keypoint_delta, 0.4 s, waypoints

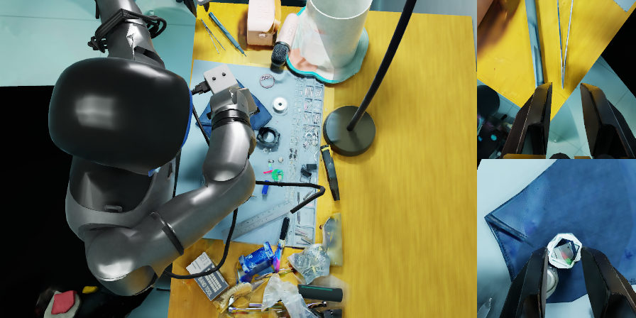R -20 886 336, -13 96 24, 90 1 44, 25. L -84 865 578, 18 94 -30, -86 0 -52, 22. Camera 915, 0 96 27, 100 0 0

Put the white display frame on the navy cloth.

R500506500492501494511501503 L500500500496500497504500502
